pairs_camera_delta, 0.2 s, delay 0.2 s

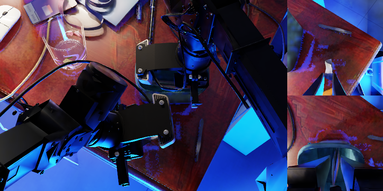R 83 -31 716, -4 39 92, 1 92 -39, 17. L 2 73 655, 57 18 80, 12 94 -30, 12. Camera 689, 4 -36 -93

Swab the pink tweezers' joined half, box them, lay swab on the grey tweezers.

R: position x=+3 y=-3 z=-1 rotation rx=+0.7 ry=+0.8 rz=+0.3 grip=-3 | L: position x=+0 y=+0 z=+0 rotation rx=+0.1 ry=+0.0 rz=+0.1 grip=-4
